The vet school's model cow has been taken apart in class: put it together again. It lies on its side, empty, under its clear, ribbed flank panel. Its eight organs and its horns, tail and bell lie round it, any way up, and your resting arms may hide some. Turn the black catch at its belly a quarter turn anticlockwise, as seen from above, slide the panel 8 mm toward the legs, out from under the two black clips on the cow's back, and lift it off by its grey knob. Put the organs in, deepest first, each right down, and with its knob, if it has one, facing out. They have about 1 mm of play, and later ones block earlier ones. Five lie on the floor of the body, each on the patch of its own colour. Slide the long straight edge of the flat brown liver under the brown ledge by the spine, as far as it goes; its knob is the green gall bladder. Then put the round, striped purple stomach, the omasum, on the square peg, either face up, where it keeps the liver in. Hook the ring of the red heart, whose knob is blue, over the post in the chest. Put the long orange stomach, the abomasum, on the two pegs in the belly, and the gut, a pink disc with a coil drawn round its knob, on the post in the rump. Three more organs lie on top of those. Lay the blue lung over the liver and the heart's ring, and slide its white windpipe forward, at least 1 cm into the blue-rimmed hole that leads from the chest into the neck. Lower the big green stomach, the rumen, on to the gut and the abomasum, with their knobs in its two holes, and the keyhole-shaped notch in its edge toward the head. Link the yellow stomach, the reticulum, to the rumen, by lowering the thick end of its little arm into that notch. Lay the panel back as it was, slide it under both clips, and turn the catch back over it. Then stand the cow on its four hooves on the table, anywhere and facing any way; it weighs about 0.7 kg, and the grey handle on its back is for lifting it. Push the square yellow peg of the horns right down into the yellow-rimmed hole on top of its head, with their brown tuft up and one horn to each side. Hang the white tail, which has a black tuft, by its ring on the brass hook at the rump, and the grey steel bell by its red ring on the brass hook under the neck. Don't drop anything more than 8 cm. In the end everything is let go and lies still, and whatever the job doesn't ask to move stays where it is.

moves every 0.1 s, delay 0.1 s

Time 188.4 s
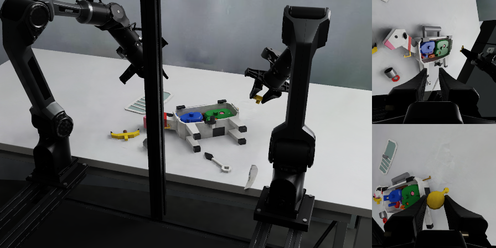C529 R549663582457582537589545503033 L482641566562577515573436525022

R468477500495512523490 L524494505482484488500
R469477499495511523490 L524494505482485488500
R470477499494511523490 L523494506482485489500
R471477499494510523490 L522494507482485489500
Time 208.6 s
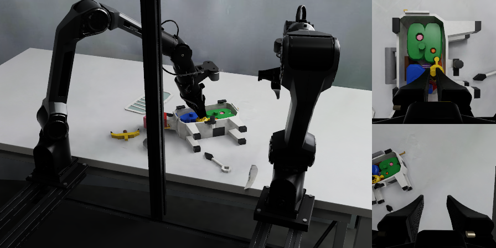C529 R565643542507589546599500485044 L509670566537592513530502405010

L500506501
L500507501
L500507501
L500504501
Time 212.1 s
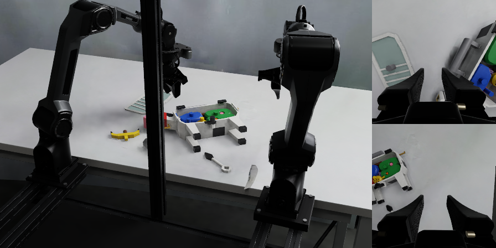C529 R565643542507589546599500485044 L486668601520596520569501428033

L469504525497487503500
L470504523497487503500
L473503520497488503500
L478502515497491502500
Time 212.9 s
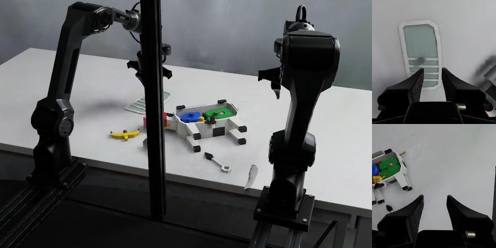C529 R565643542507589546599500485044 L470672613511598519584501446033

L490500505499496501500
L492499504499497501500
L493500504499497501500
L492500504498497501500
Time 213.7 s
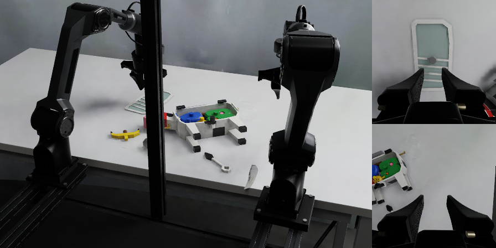C529 R565643542507589546599500485044 L465672616509598518587501451033

L500498500
hold
hold
hold
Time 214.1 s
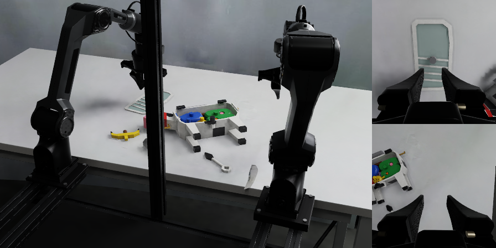C529 R565643542507589546599500485044 L465672617509598518587501451033

hold
hold
L503508504
L505515507
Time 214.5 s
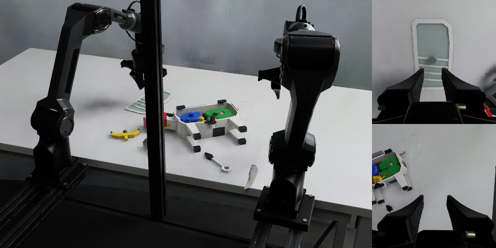C529 R565643542507589546599500485044 L465672617509598517587501451033

L505516507
L505515506
L506512507
L506510507
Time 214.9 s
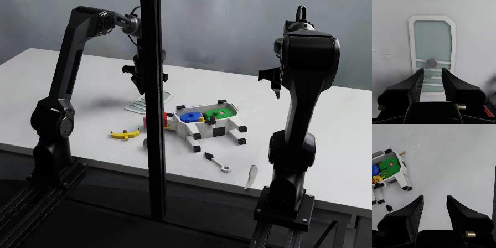C529 R565643542507589546599500485044 L466678617507599515588501452033

L505509507
L504505506
L504505505
L504505505
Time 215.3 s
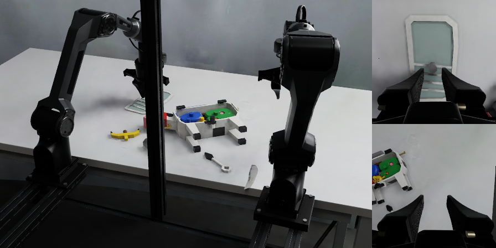C529 R565643542507589546599500485044 L466681619508599515588501452033

L504507505
L503507505
L503504504
L502501503
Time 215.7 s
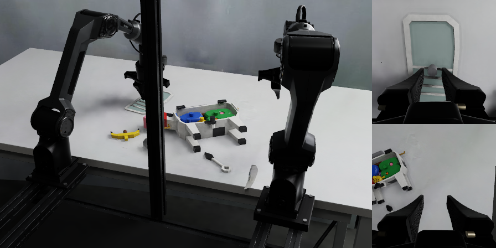C529 R565643542507589546599500485044 L467683619508599515588500452033

L502499503
L502499503
L502499502
L502499502
L501500502
hold
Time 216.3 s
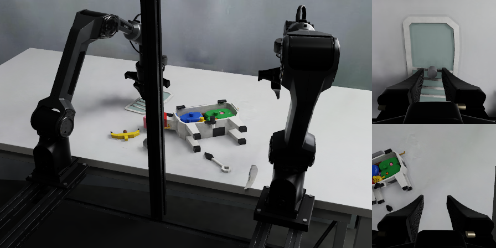C529 R565643542507589546599500485044 L467683620508598516588500452033

hold
hold
hold
hold
L500500499500499501466
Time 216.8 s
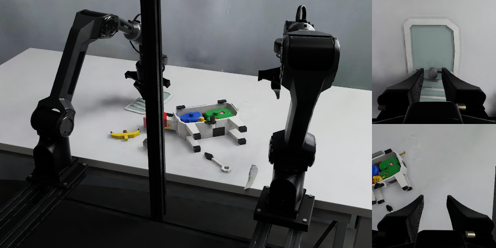C529 R565643542507589546599500485044 L467683620509598517588501452033

L500500499500499501467
L499500499500500501482
L500500499499500500485
L500500499499500500485
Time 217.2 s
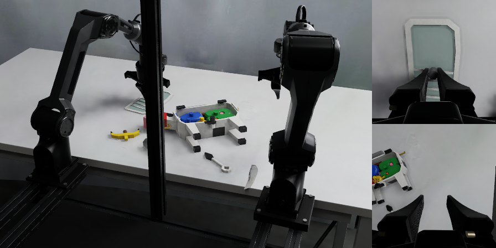C529 R565643542507589546599500485044 L467683620508598518588501453016

L500500499499500500485
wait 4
L500486500
L501472500
L518463494502506499490
L536458489505512497490
L545463484506515496490
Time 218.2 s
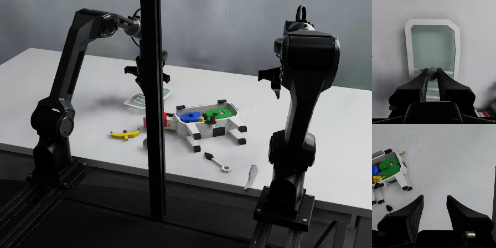C529 R565643542507589546599500485044 L468677619507598516587502451016

L546470482505515496490
L541475483504514497490
L538476482504513497490
L537476480504513496490
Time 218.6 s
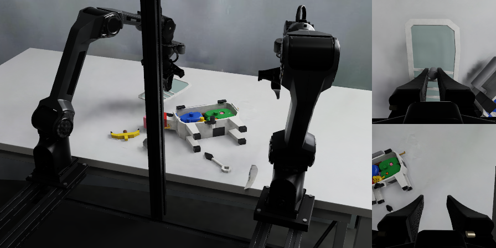C529 R565643542507589546599500485044 L482670613512598518578502437016

L536475480504513496490
L535478477504513496490
L535480473503514497490
L533483472502513497490
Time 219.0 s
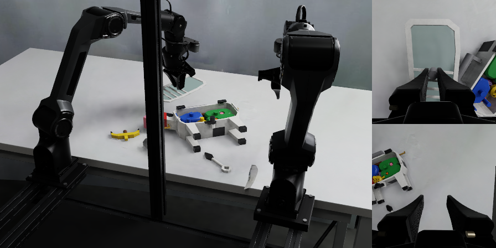C529 R565643542507589546599500485044 L493665606517597518568502427016

L530487468501514498490
L528490466500514499490
L525492465500514500490
L523495462499514501490
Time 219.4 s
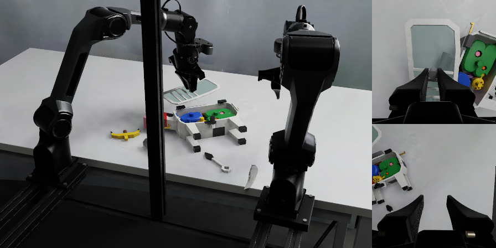C529 R565643542507589546599500485044 L503663596519597516556502417016

L521496460499514501490
L519497461499514501490
L512497473499509500490
L509498476499508500490
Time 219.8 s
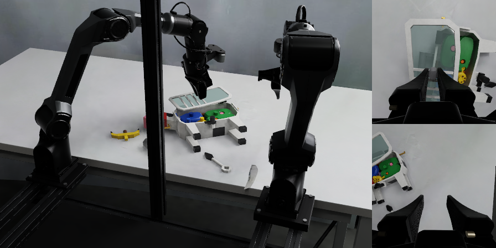C529 R565643542507589546599500485044 L510664584519598511542502409016

L507498478499507500490
L508498478500508500490
L508497479500507500490
L507497482500506500490
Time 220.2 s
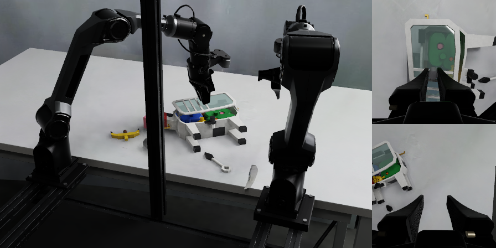C529 R565643542507589546599500485044 L512665578518598509535502406016

L504496487500504499490
L502498490500503499490
L502501492
L504502493
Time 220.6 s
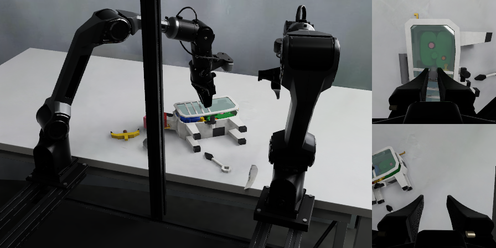C529 R565643542507589546599500485044 L513665574517598507531501405016

L505502493501501497490
L505502494501501496490
L505501496501501497490
L505497498501500497490
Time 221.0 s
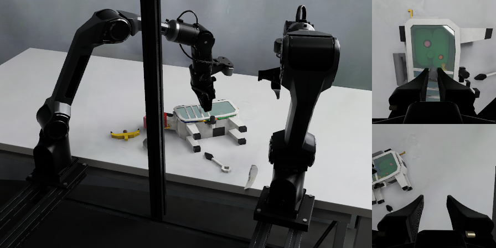C529 R565643542507589546599500485044 L513667572518598507530501405016

L504496498
L504496498
L504496498
L503496499
L503496499
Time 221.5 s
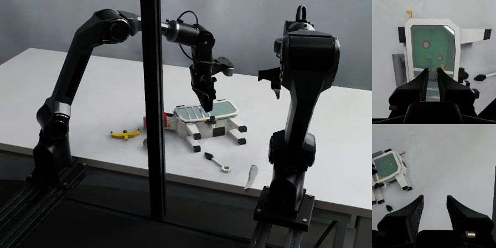C529 R565643542507589546599500485044 L513667572518598507530501405016

L502497500
L501498500
hold
hold
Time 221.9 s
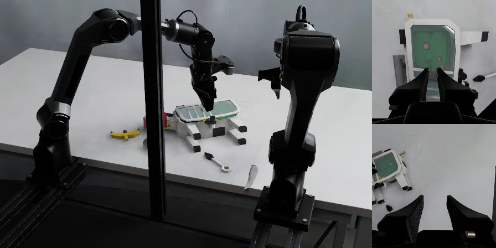C529 R565643542507589546599500485044 L514667572520598508530501405016

hold
L500503499
L501505499
L501506499
L501506500
L500506500
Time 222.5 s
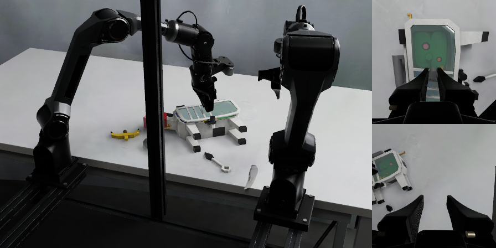C529 R565643542507589546599500485044 L514667571520598508530501405016

L500507499
L498506499
L496506499
L495505499
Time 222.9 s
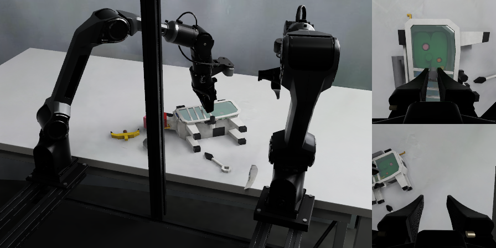C529 R565643542507589546599500485044 L514668571521597508530501405016

L494504499
L495503500499500502490
L495504500499500504490
L495504500499500504490
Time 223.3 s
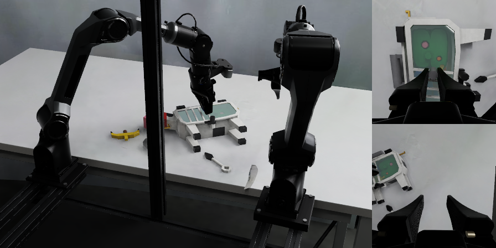C529 R565643542507589546599500485044 L513669571521598508530501405016

L495504501499500504490
L496504501499500503490
L496504501499500503490
L496504501499500503490
L496504501499500503490
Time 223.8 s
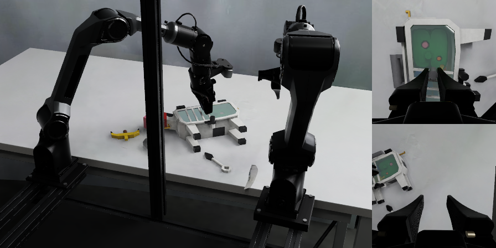C529 R565643542507589546599500485044 L513669571520598508530501405016

L496504501499500503490
L496504500
L497503500
L497502499
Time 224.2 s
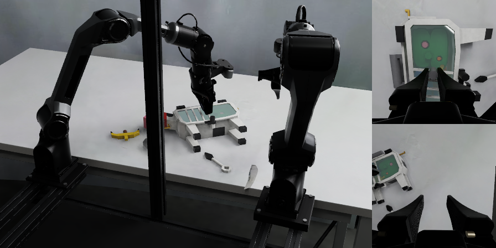C529 R565643542507589546599500485044 L513669571519598507530501405016

L497502499
L498502499
L498502499
L498501499
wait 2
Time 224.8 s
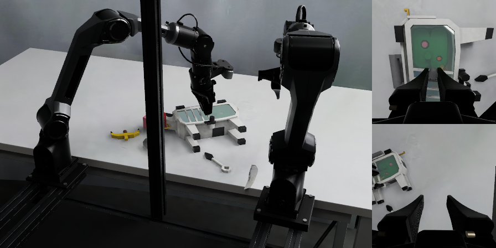C529 R565643542507589546599500485044 L513669571518598507530501405016

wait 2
L499501500500500500514
L500501500500500500509
L500500500500500500506
L503499502
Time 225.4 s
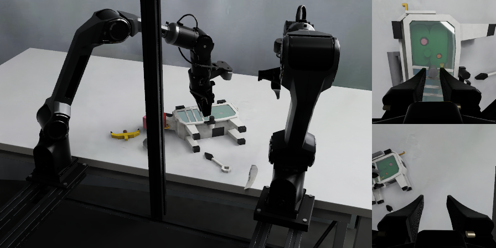C529 R565643542507589546599500485044 L512670570516599506530501405026

L505499502
L505499502
L504498505
L503498507
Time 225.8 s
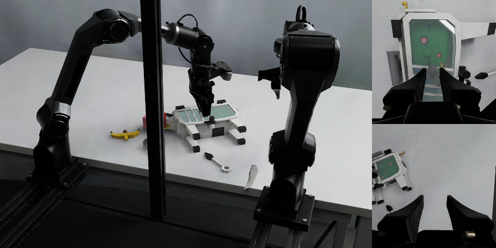C529 R565643542507589546599500485044 L512670570516599506530501405025

L501498508
L501498510
L502497511
L503496511
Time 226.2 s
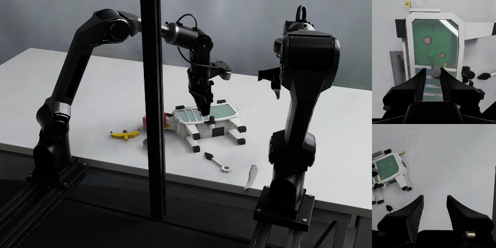C529 R565643542507589546599500485044 L511670572516599506530501405025

L503497508
L503497505
L502497502
L502497502
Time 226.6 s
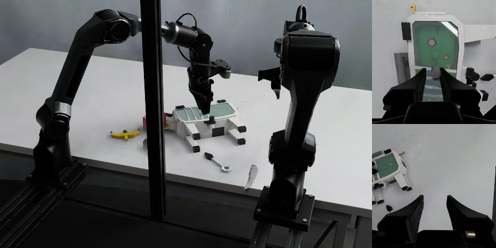C529 R565643542507589546599500485044 L511670574517598506530501405025

L502497502
L502497502
L502497502
L501498501
L501498501
hold
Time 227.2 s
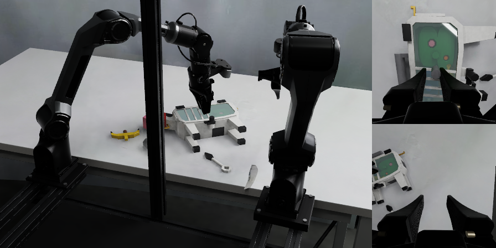C529 R565643542507589546599500485044 L512670574517598506530501405025

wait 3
L500494499
L501488496
L502476493500500500513
L502465490500500499513
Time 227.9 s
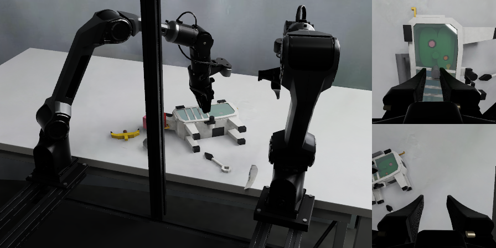C529 R565643542507589546599500485044 L512668574517598506530501405028

L505471480501500499506
L506484469
L507496466
L505500471
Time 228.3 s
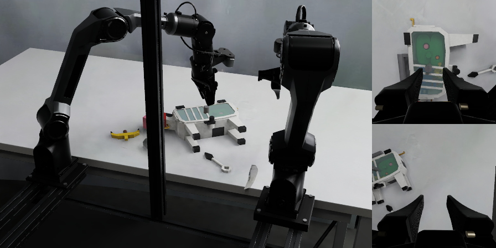C529 R565643542507589546599500485044 L514660569519598507530501405038

L501502477
L499502480
L499502483
L499502485
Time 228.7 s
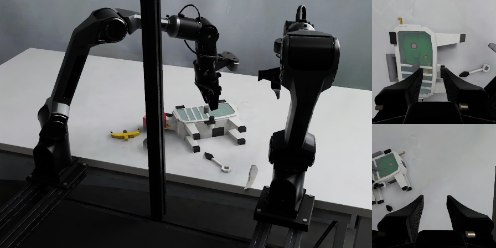C529 R565643542507589546599500485044 L516661563518598506530501405038

L499502486
L499501487
L500501487500501500500
L501501488
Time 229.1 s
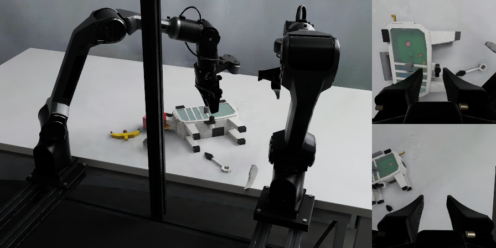C529 R565643542507589546599500485044 L516661559518598506530501405038

L500501491
L499501493
L499500495
L499500495
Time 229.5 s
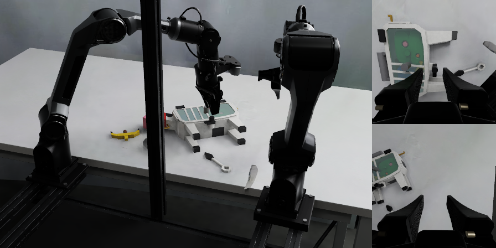C529 R565643542507589546599500485044 L517661558518598506530500405038

L499500495
L499500495
L499500496
L499500498
hold
